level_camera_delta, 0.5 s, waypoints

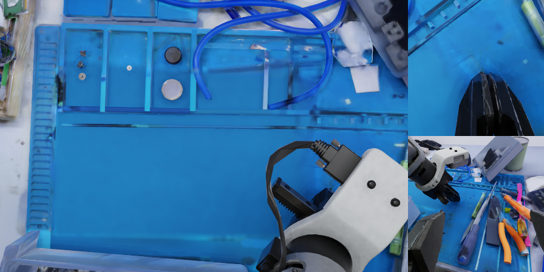R 208 363 -190, -24 28 93, 97 4 24, 80. L 103 485 -49, 29 88 36, 79 -1 -61, 3. Camera 497, -2 100 1, 100 2 0

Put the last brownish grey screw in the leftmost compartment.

L478480513501494501497
